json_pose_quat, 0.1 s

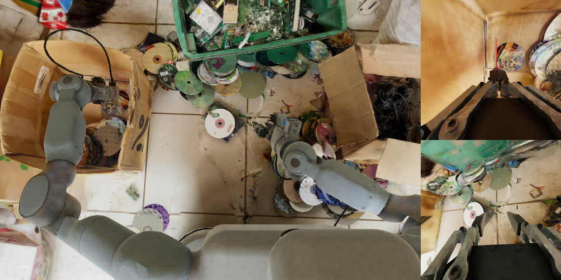R 419 -43 136, 53 26 -80, -1 -95 -31, 49. L 547 523 137, 35 -3 -94, -94 5 -35, 1. Camera 136 131 1347, 18 1 -98, 0 -100 -1
{"right": {"position": [0.419, -0.043, 0.136], "rotation": [0.151, -0.949, 0.047, -0.274], "gripper": 0.049}, "left": {"position": [0.547, 0.523, 0.137], "rotation": [0.120, -0.675, 0.716, -0.131], "gripper": 0.001}}

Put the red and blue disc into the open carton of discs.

{"right": {"rotation": [0.150, -0.949, 0.047, -0.274], "gripper": 0.050}, "left": {"position": [0.550, 0.530, 0.110], "rotation": [0.119, -0.678, 0.714, -0.128], "gripper": 0.000}}
